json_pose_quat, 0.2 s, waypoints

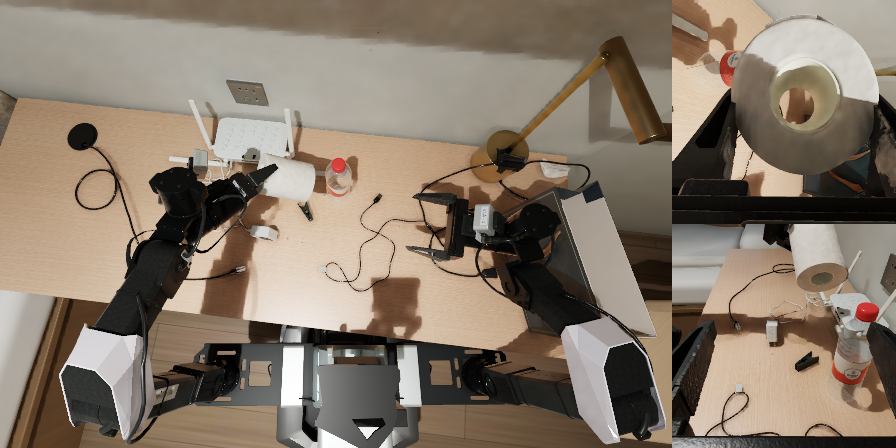R 316 -108 288, 18 98 -1, 98 -18 0, 91. L 412 174 269, 66 -61 -44, 10 -51 86, 69. Camera 185 39 865, 22 0 -98, 0 -100 0
{"right": {"position": [0.316, -0.108, 0.288], "rotation": [0.451, -0.545, -0.454, -0.541], "gripper": 0.091}, "left": {"position": [0.412, 0.174, 0.269], "rotation": [0.446, 0.820, 0.217, 0.285], "gripper": 0.069}}

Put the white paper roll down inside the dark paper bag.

{"right": {"position": [0.316, -0.107, 0.286], "rotation": [0.453, -0.543, -0.452, -0.543], "gripper": 0.092}, "left": {"position": [0.393, 0.140, 0.279], "rotation": [0.502, 0.793, 0.207, 0.277], "gripper": 0.028}}
